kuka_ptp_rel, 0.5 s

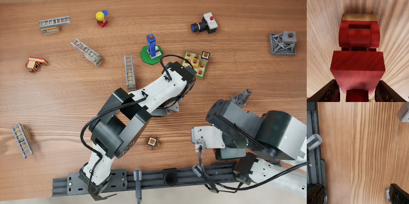R joints 55 56 67 -87 1 -37, 96 -125 210, 15 20 -97, 99 0 16, 68. L joints -48 118 84 -78 -18 38, 238 71 62, -1 50 -87, -100 -2 0, 31. Camera -4 50 883, 31 -1 -95, -7 -100 -1

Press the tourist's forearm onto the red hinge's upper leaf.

L: PTP_REL {A1 -0.14, A2 0.82, A3 -0.01, A4 -0.28, A5 0.02, A6 -0.42}
L: GRIP(15.4)
